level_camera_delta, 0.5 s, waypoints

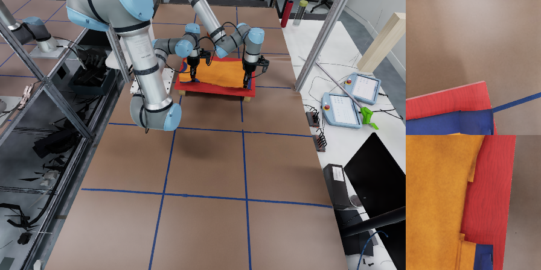R -54 847 1015, -2 100 -6, -4 -6 -100, 12. L 261 848 962, -1 100 -8, -33 -8 -94, 12. Camera 979, 0 82 57, 100 0 0

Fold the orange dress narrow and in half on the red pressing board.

R501497501502500499488 L500496499499500500488
